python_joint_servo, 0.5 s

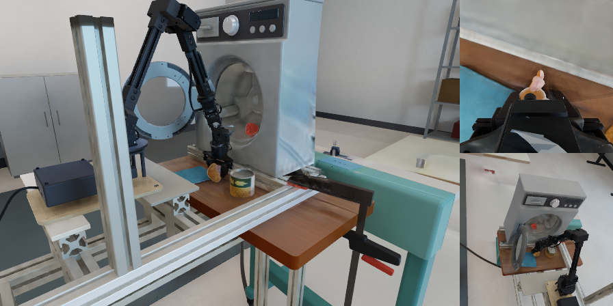R joints 7 29 38 42 14 -51, 289 61 19, 18 17 -97, 33 -94 -11, 28. Camera -194 -570 344, 61 73 -32, 77 -64 0
arm.servo_j([0.127, 0.511, 0.663, 0.731, 0.238, -0.897])
arm.gripper.move(0.028)

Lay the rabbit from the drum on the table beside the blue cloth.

arm.servo_j([0.118, 0.398, 0.675, 0.520, 0.318, -0.684])
arm.gripper.move(0.000)
